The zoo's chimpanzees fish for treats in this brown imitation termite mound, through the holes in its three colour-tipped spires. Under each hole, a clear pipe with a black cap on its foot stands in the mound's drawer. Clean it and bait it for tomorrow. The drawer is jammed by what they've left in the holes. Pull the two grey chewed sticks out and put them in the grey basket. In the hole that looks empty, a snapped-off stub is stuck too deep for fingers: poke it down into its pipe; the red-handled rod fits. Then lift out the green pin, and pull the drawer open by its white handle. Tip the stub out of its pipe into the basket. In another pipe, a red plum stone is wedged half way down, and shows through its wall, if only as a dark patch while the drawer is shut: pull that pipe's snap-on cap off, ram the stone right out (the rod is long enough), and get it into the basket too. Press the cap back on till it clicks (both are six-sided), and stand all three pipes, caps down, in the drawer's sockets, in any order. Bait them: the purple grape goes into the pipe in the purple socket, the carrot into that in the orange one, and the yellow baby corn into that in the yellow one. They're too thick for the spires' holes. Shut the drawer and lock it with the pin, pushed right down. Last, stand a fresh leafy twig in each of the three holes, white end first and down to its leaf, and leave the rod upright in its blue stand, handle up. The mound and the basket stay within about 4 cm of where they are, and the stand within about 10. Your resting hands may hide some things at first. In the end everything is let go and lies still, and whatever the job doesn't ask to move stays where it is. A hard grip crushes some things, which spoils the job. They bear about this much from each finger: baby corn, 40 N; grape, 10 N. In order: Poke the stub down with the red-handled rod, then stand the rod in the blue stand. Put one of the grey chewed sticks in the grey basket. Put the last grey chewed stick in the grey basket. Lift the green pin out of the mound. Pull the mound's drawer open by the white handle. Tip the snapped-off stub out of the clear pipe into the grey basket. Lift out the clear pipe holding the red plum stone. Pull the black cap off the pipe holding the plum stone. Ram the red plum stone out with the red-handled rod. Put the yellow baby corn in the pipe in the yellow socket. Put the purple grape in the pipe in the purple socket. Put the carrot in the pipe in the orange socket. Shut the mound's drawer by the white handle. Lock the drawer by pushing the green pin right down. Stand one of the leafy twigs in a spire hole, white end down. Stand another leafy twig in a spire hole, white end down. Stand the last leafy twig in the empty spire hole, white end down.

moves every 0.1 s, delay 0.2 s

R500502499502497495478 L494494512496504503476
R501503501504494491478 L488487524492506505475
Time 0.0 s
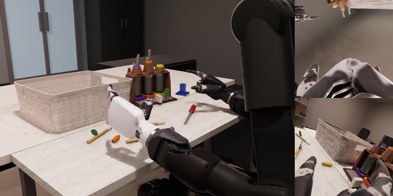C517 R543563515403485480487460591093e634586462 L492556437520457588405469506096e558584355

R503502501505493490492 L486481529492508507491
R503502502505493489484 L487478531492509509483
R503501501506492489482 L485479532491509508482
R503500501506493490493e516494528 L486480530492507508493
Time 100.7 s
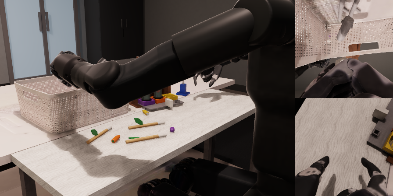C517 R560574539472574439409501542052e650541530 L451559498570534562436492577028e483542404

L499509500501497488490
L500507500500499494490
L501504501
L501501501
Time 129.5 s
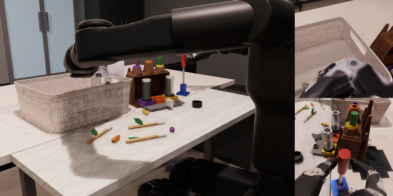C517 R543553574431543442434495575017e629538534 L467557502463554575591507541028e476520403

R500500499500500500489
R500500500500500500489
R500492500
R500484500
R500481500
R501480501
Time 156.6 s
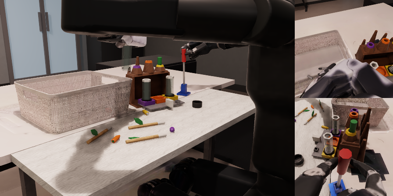C517 R543548573431543442434493575017e634520539 L485531496458554573588506546029e474503389

R500511500500500500531e499513497
R500505500500500500531e501509498
R500502500499501500519
R501503500500501499505
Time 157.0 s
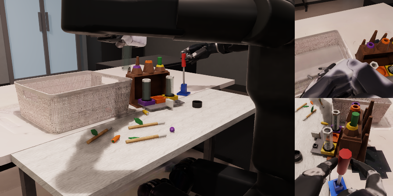C517 R543552573431544442433492574026e633523539 L485531496458554573588506546029e474503389

hold
hold
hold
R506494505 L513501508
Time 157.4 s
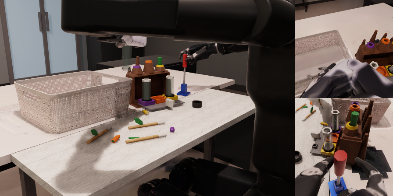C517 R543553573430543443434493575035e633524539 L485531496458554573588506546029e474504389

R512487510 L526502515
R516481514501500501500 L536502518
R513482514 L533502515501503499490
R510486508505498499500 L532503514
R509491502507496497500e504498500 L533505515500500499490
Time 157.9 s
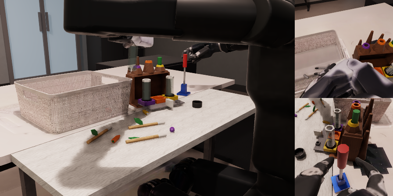C517 R547551576431544442434494575035e635523539 L492532500456554572587506548029e475504394

R509491501508496496500e506498500 L538507515
R506494501504498499500 L531505511
R507498500506498497500 L530506509500502499490
R508498499509497496500 L532509510500499499490
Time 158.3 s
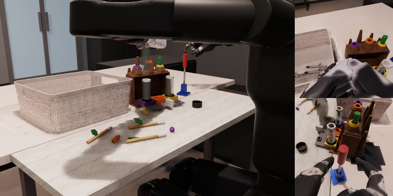C517 R550546577435551444430489571035e636521539 L503534506456555571587506549029e475506401

R509494500510496496500 L538513511
R506494501507497497500 L532511508499502499490
R505493500507497497500 L530511507499501499490e507505523
R506494497510495496500e506497500 L533512509499499500490
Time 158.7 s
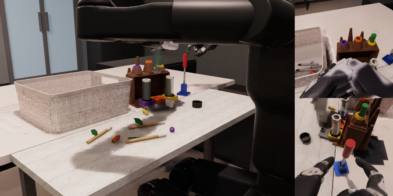C517 R553548577440560447427487567035e638519539 L514536510456555571586505550029e477509410

R507493497511495495500e507497499 L539513511499499500490
R505493498506497498500 L533508507
R506497498506497497500 L531509508
R508498498509496496500 L531513511500500500490
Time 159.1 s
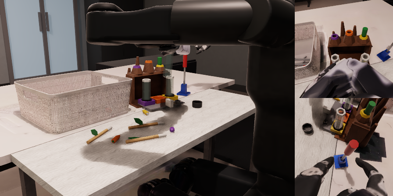C517 R554545576447570452422483561035e640517539 L524540513454556569585505553029e480512419

R508495497511495495500 L535517513500499500490
R506495499507497497500 L529512508
R505493499507497498500 L527515509
R506494499510496496500 L527518513500499501490
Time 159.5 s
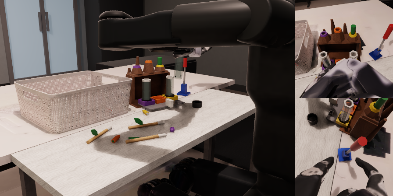C517 R557546575454577457418482555035e642515539 L535544517453555569584505554029e485516429

R507493498511495495500e507497499 L530522516
R505492499507497498500e504501499 L527515510
R505494497506497498500 L524517508500501500490
R509501497509496494500 L524521511
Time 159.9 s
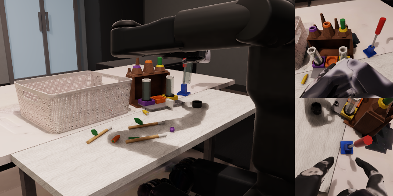C517 R559544575460585465415480548036e644513539 L544550521452555568583506555029e491522438

R509498498510495494500 L526524513501499501490
R510494498513494494500 L522529507
R511492496515493493500 L514533502
R511490495517492493500 L506529500
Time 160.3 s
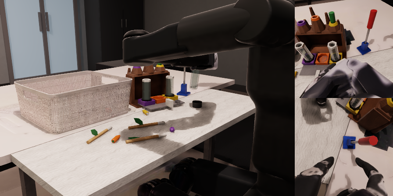C517 R562545574468591473411481541036e646511539 L551556526450553568583506556029e498528444

R511490496517492493500 L503522499
R512491496516493493500 L503511499
R512491496516493493500 L502503500
R513492495516492492500 L503500500e501508497
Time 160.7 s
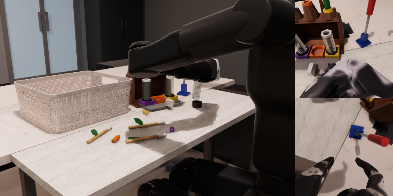C517 R566543572481598492405484527036e650507538 L552566526449554567582507556029e501535444

R512492495516492492500 L503500500e501508497
R508493497510495495500 L503501500
R507494497509496496500 L503501500
R508496498511496495500 L502500500
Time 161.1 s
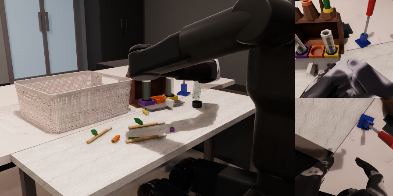C517 R570541570491599511402489515036e654503537 L552566526450554568582506556029e501537443

R508495496510495495500
R508495497509496495500
R508495498510496495500
R508496497510495495500
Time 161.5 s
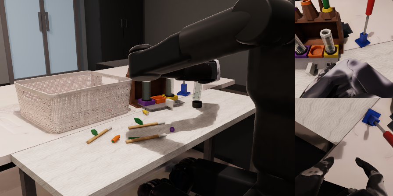C517 R573540569496597523400494508036e656501536 L553566526450554568583506556029e501537443

R506496497507497496500
R504497499503499498500
R502498500e502493499
R501499501e501494499
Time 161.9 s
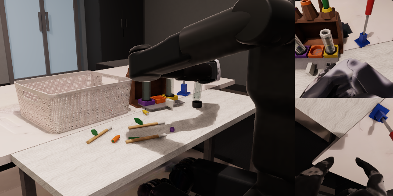C517 R575540568500594533400499502036e658499535 L553566526450554568583506556029e501537443

R500496501
R499495501
R500498500
hold
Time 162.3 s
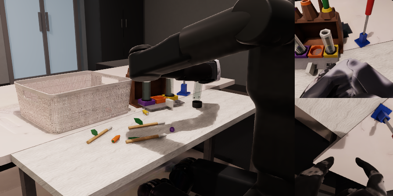C517 R576540569501594534400501502036e658498535 L553566526450554568583506556029e501537443

hold
hold
hold
hold
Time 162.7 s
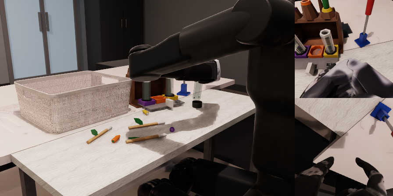C517 R576539569501594535400500502036e658498535 L553566526450554568583506556029e501537443

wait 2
L498499502496500497490
L496497503492500495490
L493495504493500495490
L494494505497500497490
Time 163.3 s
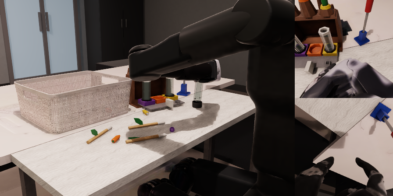C517 R576539569501594534400500502036e658498535 L554567526453559566583506555029e501537443

L494499503498499499490
L496502501
L498501500
hold
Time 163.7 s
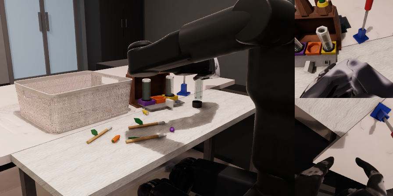C517 R576539569501594534400500502036e658498535 L553566527455563563584505554029e500535444

hold
L498503499
L498506499
L498506499
L498506499
L499505499
L500506499
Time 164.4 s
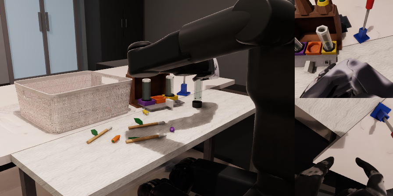C517 R576539569501594534400500502036e658498535 L553567527455564563584505554029e500535444

L501506499
L502507499
L502507500
L501505500
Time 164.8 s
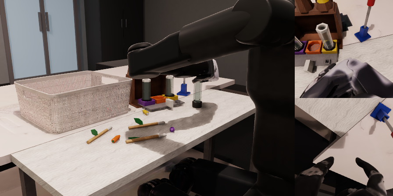C517 R576539569501594534400500502036e658498535 L552569527455564562584506554029e500536443

L500502500
hold
hold
hold
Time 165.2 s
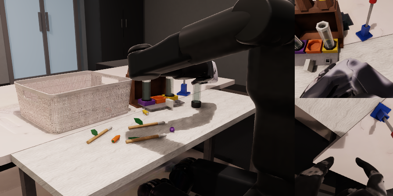C517 R576539569501594534400500502036e658498535 L552570527454564562583507555029e501537443

L501504500
L501507500
L501509499
L500510499
L500509499
L500507499
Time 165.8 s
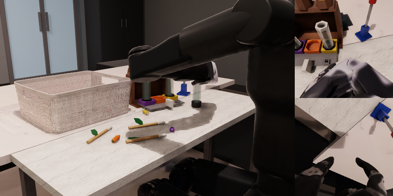C517 R576539569501594534400500502036e658498535 L552571527454563563583506555029e501538443

L500508499
L500508499
L500507499
L500507498
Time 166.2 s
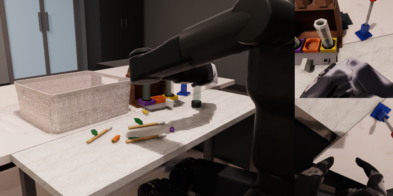C517 R576539569501594534400500502036e658498535 L552572527455563563583505555029e501539442

L500507498
L500507498
L500506498
L500505498
L500505498
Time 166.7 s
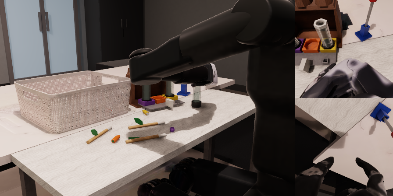C517 R576539569501594534400500502036e658498535 L552573528455562564583504555029e501539443

L500505498
L500504498
L500504499
L500504499
L500504498
L500504498
L500504498
L500504498
L500504498
L499493499
L497481498
L497472499
L499464502
L496469505504499500490
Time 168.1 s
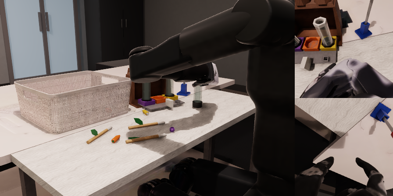C517 R576539569501594534400500502036e658498535 L553572526455565561584506554029e501538443

L497477505504499500490
L498486504
L498488504
L498487504
